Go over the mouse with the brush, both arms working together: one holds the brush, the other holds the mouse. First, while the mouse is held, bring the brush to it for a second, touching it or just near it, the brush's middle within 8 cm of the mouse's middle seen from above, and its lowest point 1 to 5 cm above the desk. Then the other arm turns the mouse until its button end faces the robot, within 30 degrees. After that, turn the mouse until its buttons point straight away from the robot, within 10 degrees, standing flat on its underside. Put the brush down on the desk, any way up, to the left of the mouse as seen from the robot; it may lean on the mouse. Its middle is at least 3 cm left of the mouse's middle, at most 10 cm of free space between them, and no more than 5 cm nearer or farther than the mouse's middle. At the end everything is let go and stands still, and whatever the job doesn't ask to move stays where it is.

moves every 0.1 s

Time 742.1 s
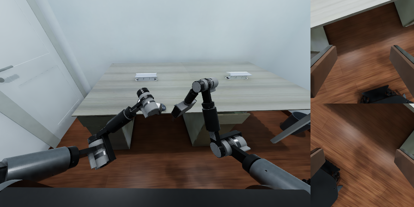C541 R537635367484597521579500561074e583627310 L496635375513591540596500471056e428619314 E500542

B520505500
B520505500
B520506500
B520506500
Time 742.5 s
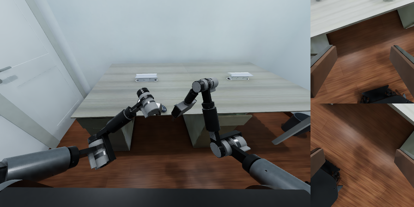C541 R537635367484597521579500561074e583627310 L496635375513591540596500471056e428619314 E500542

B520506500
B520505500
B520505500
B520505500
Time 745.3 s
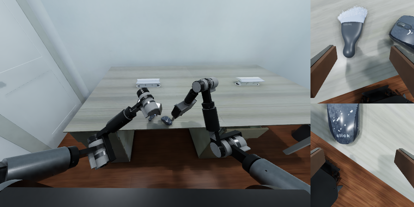C541 R537635367484597521579500561074e583627310 L496635375513591540596500471056e428619314 E500542

B520505500
B515504500
B510503500
B506502500
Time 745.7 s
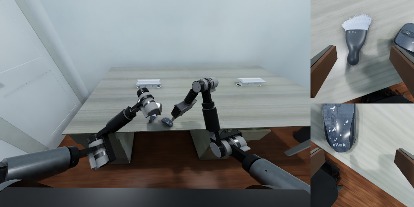C541 R537635367484597521579500561074e583627310 L496635375513591540596500471056e428619314 E500542

hold
hold
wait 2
L499504500500502500500
L497508501
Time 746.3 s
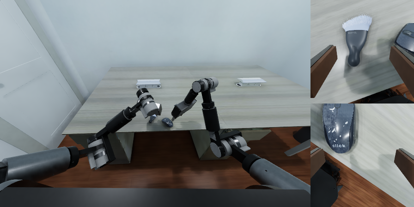C541 R537635367484597521579500561074e583627310 L496636375513591540595500469056e427619314 E500542

L494513500500504501500e479502507
L493516500500506501500e474503509
L491515502500505500500
L493514500500505500500
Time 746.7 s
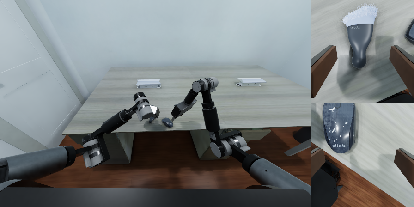C541 R537635367484597521579500561074e583627310 L493642375516591539593500462056e419621316 E500542

L496509500500503500500
L498504500
Le494498503
Le495497504
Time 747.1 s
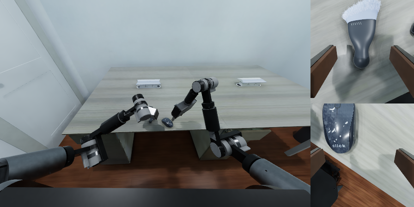C541 R537635367484597521579500561074e583627310 L492644375517591539592500461056e417623316 E500542

hold
hold
hold
L500503500
L500506499
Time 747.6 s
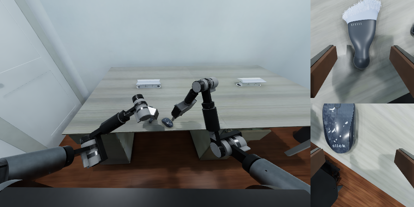C541 R537635367484597521579500561074e583627310 L492645375517591539592500460056e416623316 E500542

L499510499
L499513499
L499513500
L500511500
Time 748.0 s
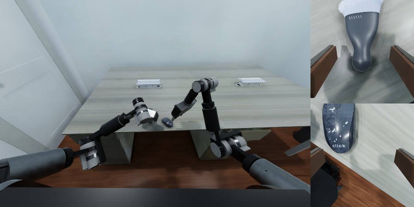C541 R537635367484597521579500561074e583627310 L492650375517591539592500460056e415625314 E500542

L500507500
L500505500
L500503500
L499502500
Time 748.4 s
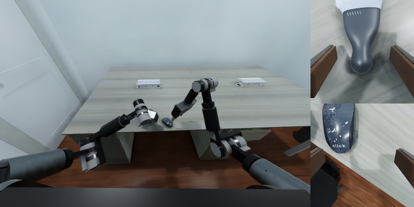C541 R537635367484597521579500561074e583627310 L492652375517591539592500460056e414626314 E500542

L499501500
hold
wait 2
L500500500500500500494
L500500500500500500494
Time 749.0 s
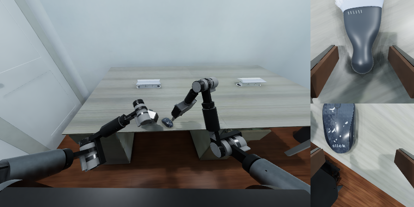C541 R537635367484597521579500561074e583627310 L492652375517591539592500460052e414626314 E500542

L500500500500500500488
L500500500500500500488
L500500500500500500488
L500499500500500500488
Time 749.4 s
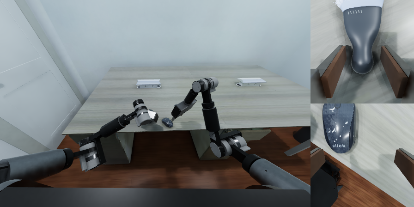C541 R537635367484597521579500561074e583627310 L492652375517591539592500460034e414626314 E500542

L500499500500500500488
L500500500500500500488
L500500500500500500488
L500499500500500500488
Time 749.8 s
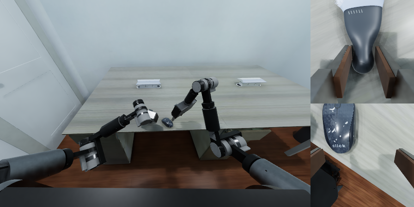C541 R537635367484597521579500561074e583627310 L492652375517591539592500460024e414626314 E500542

L500499500500500500494
L500500500500500500494
L500500500500500500494
L500499500500500500504
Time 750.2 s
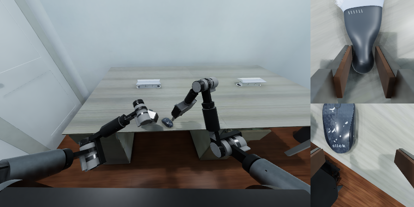C541 R537635367484597521579500561074e583626310 L492652375517591539592500460024e414626314 E500542

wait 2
R496500501498500498500 L500494500
R491500502496501497500 L500488500
R484503502494501495500 L500481499500509500500
R479507502492501493500 L498476499500519500500
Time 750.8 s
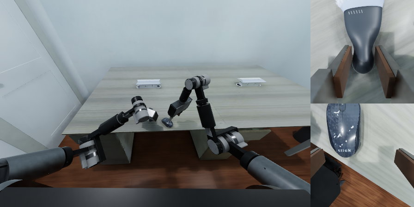C541 R532637368490599513580500560074e578622312 L492647374520591536587500451024e412623316 E500542

R477511503491501493500 L494479499501532500500
R478515503491501493500 L493484498501542500500
R483515502493501495500 L491491498500545500500
R488514501495500497500 L491497498500545500500
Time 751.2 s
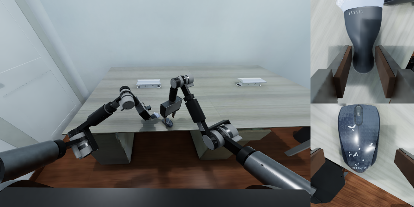C541 R524643369499600501581500559074e571614314 L490642373539591517539500408024e399617323 E500542

R495508500498500498500 L491499500501534501500
R499503500 L494498499500525500500
L497498499500512500500
hold
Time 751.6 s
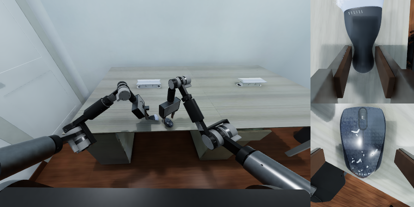C541 R523645369500600500581500559074e570613314 L488641372542591505511500401024e395612327 E500542

hold
hold
R500503500
R501507500
R501511499499500500500
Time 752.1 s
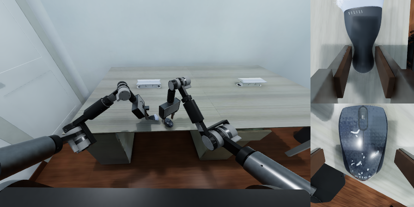C541 R523647369500600500581500559074e570615314 L488641372542591505511500401024e395612327 E500542

R501514499
R501513499
R500512500
R500508500
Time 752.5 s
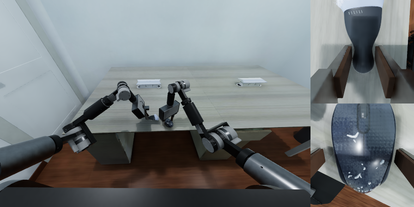C541 R523652369500600500581500559074e570617312 L488641372542591505511500401024e395612327 E500542

R501504499
R500503500
hold
Re505499503
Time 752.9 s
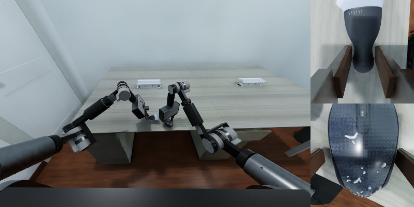C541 R523654369500600500581500559074e571618312 L488641372542591505511500401024e395612327 E500542

Re505499503
hold
hold
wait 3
R500500500500500500494
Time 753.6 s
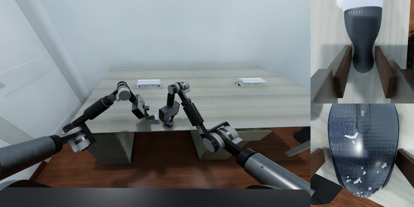C541 R524654369500600500581500559073e572617313 L488641372542591505511501401024e395612327 E500542

R500500500500500500494
R500500500500500500488
R500500500500500500488
R500499500500500500488
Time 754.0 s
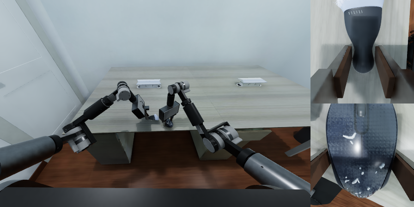C541 R524654369500600500581500559057e572618313 L488641372542591505511501401024e395612327 E500542

R500499500500500500488
R500500500500500500488
R500500500500500500494
R500499500500500500494
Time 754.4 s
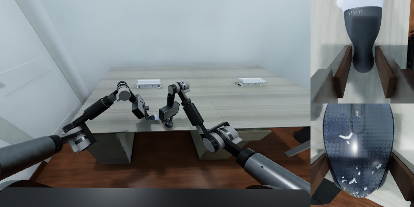C541 R524654369500600500581500559054e572617313 L488641372542591505511501401024e395612327 E500542

R500499500500500500494
R500500500500500500504
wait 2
L504501501
L507502502499500500500
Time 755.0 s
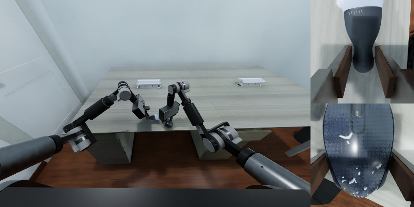C541 R524654369500600500581500559054e572617313 L489642373542591505511500401024e396611327 E500542

L513502503
L518503504
L521503504
L522501504
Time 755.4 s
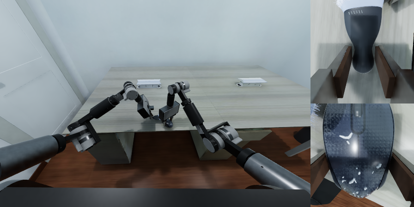C541 R524654369500600500581500559054e572617313 L496643374542591504511500401024e402609327 E500542

L521500504
L520500504
L515499503
L510499502
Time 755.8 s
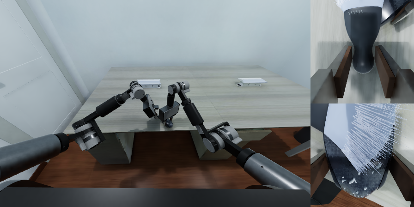C541 R524654369500600500581500559054e572617313 L504643376542591504511500401024e409606328 E500542

L503500500
L498500498
L495500496e490500502
Re505499503 L494500495e488501501
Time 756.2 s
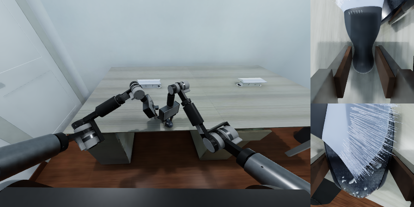C541 R523654369500600500581500559054e572617313 L503643375542591504511500401024e408606328 E500542

Re505499503 L494499497
L496500497
L500500500
L502500502
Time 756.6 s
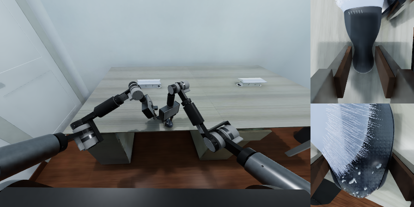C541 R524654369500600500581500559054e573617313 L502643374542591504511500401024e406607328 E500542

L504500503
L506500504
L505499504
L504499503
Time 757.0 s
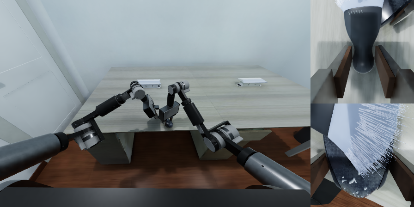C541 R524654369500600500581500559054e573617313 L504643376542591504511500401024e408605328 E500542

L497499500
L490499498
L482500496
R500499500 L476500495
